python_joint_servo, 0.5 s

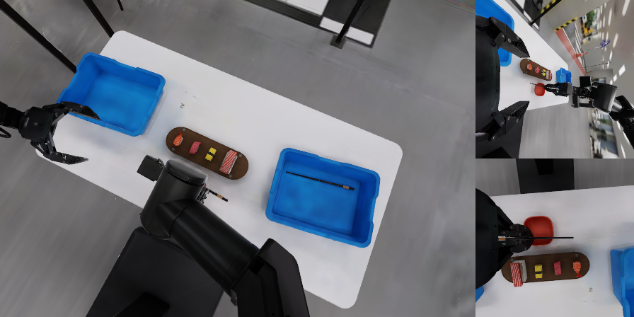R joints -75 -22 103 -95 -48 65 13, 426 -44 65, 14 10 -98, 99 -7 14, 5. L joints -60 76 -97 -92 50 -27 -40, 414 216 217, 24 -87 -44, -97 -21 -11, 104. Camera 393 -204 820, 21 11 -97, 42 -91 -1
right.servo_j([-1.313, -0.384, 1.789, -1.664, -0.843, 1.127, 0.223])
right.gripper.move(0.005)
left.servo_j([-1.049, 1.333, -1.685, -1.601, 0.880, -0.476, -0.700])
left.gripper.move(0.104)

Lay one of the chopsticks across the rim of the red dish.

right.servo_j([-1.316, -0.345, 1.828, -1.650, -0.807, 1.097, 0.243])
right.gripper.move(0.000)
